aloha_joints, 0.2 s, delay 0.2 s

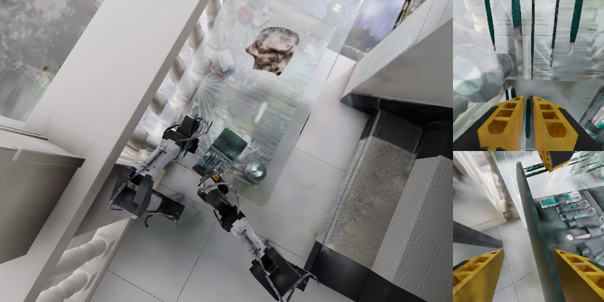R joints 70 117 61 13 3 1, 179 160 15, 29 67 -68, 92 -39 1, 66. L joints 1 96 53 -38 -1 0, 307 320 13, 15 2 -99, 2 -100 -2, 11. Camera 226 88 1043, 12 6 -99, 46 -89 0
[0.012, 1.682, 0.928, -0.663, -0.014, 0.004, 0.11, 1.223, 2.044, 1.070, 0.220, 0.056, 0.022, 0.71]

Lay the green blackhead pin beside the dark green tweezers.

[-0.019, 1.581, 1.145, -0.947, -0.005, -0.004, 0.11, 1.222, 2.068, 1.040, 0.199, 0.044, 0.036, 0.70]
